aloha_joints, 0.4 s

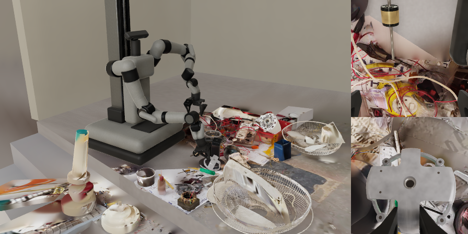R joints -7 -12 -4 -88 -11 79 -19, 534 -44 132, 30 32 -90, 21 -94 -26, 19. L joints -53 72 -75 -141 -6 59 -57, 298 185 274, -2 -1 -100, -100 -4 2, 89. Camera 1288 -1432 938, -54 77 -34, 82 58 0
[-0.930, 1.260, -1.303, -2.455, -0.102, 1.024, -0.992, 0.99, -0.125, -0.203, -0.070, -1.539, -0.194, 1.371, -0.337, 0.21]

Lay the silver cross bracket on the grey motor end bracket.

[-0.930, 1.260, -1.303, -2.455, -0.102, 1.024, -0.992, 0.99, -0.130, 0.132, -0.257, -2.045, -0.055, 1.547, -0.527, 0.00]
